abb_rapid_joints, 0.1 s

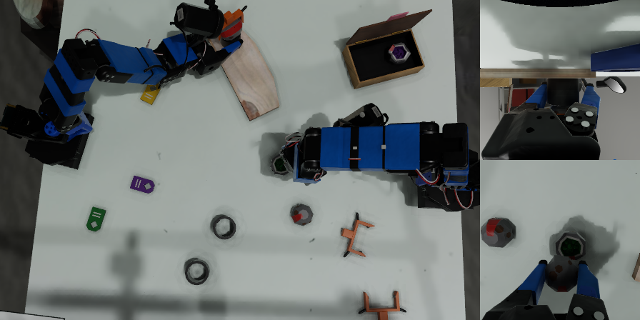R joints 2 28 -3 66 -52, -4 -81 54, -1 -1 -100, 79 61 -2, 35. L joints -46 41 20 -37 93, 218 59 28, 58 -71 -40, 78 63 0, 46. Camera -118 1 722, 16 2 -99, 12 -99 0
T_ROB_R: MoveAbsJ [1.5,28.2,-3.3,65.9,-51.9], vmax, fine, tool0;
T_ROB_R: g_MoveTo 34.8;
T_ROB_L: MoveAbsJ [-46.4,41.2,19.6,-37.4,92.8], vmax, fine, tool0;
T_ROB_L: g_MoveTo 45.8;

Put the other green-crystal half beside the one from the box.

T_ROB_R: MoveAbsJ [0.8,34.4,-13.4,69.4,-53.0], vmax, fine, tool0;
T_ROB_R: g_MoveTo 0.0;
T_ROB_L: MoveAbsJ [-45.7,41.0,20.0,-37.0,92.8], vmax, fine, tool0;
T_ROB_L: g_MoveTo 52.3;
